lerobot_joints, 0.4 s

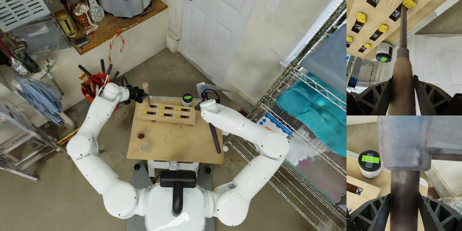R joints 21 -47 -28 -100 127 33 -50, 579 -177 225, 65 -8 -75, 22 -94 28, 33. L joints 6 -40 -1 -63 115 -26 45, 619 186 227, 45 -65 -62, 80 60 -5, 29. Camera -31 25 1220, 45 -1 -89, 3 -100 2
{"right_j1.pos": 20.9, "right_j2.pos": -47.0, "right_j3.pos": -28.5, "right_j4.pos": -100.4, "right_j5.pos": 126.6, "right_j6.pos": 33.4, "right_j7.pos": -50.2, "right_grip.pos": 40, "left_j1.pos": 5.7, "left_j2.pos": -39.8, "left_j3.pos": -0.5, "left_j4.pos": -63.4, "left_j5.pos": 115.0, "left_j6.pos": -25.8, "left_j7.pos": 45.2, "left_grip.pos": 36}

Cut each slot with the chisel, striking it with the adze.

{"right_j1.pos": 12.4, "right_j2.pos": -51.3, "right_j3.pos": -28.5, "right_j4.pos": -83.6, "right_j5.pos": 142.9, "right_j6.pos": 35.9, "right_j7.pos": -47.5, "right_grip.pos": 0, "left_j1.pos": 4.0, "left_j2.pos": -39.1, "left_j3.pos": -0.4, "left_j4.pos": -61.8, "left_j5.pos": 115.7, "left_j6.pos": -26.0, "left_j7.pos": 48.0, "left_grip.pos": 0}
